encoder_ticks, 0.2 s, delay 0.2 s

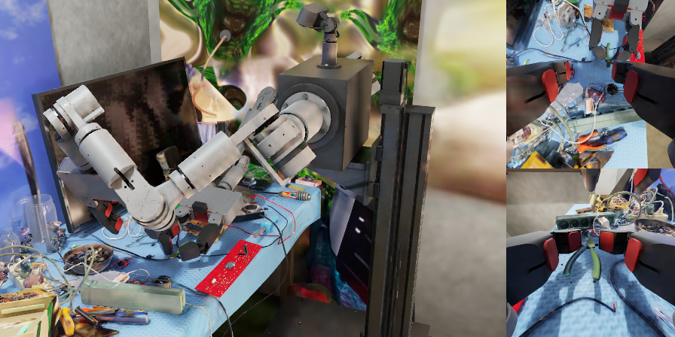R joints -35 95 144 53 -124 -28 13, 363 267 54, 10 95 -29, 99 -11 -1, 10. L joints -136 -54 105 -89 -83 112 54, 431 339 151, -3 -57 -82, -100 1 2, 106. Camera -420 1593 866, 35 -87 -34, -93 -37 0
1646,3124,3688,2647,639,1724,2201,10,497,1430,3243,1034,1106,3324,2660,106

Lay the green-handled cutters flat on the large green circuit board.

1600,3052,3778,2794,812,1812,1912,2,497,1430,3243,1034,1106,3324,2660,106
